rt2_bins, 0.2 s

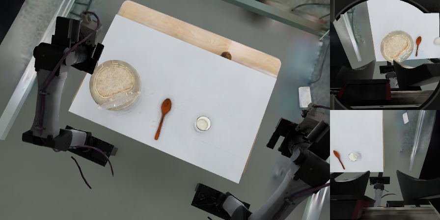R 273 -356 310, 47 0 -88, 1 -100 0, 87. L 272 353 300, 43 -1 -90, -5 -100 -1, 60. Camera 67 -14 1227, 16 6 -98, 39 -92 1

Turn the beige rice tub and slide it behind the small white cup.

0 128 128 128 128 128 128 0 133 123 120 132 131 100 83
